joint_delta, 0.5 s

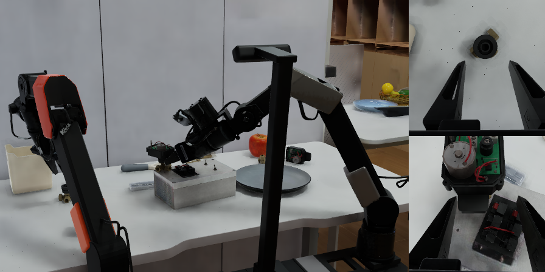R joints 60 119 -80 -3 -25 17, 318 83 112, 73 43 -53, 50 -87 0, 62. L joints 13 130 -125 77 -20 73, 408 369 84, 17 -31 -94, -87 -49 0, 46. Camera -902 494 528, 89 -36 -26, -38 -93 0

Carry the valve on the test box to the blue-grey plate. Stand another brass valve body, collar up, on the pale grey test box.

R487537473486510492501 L483492607394502484501
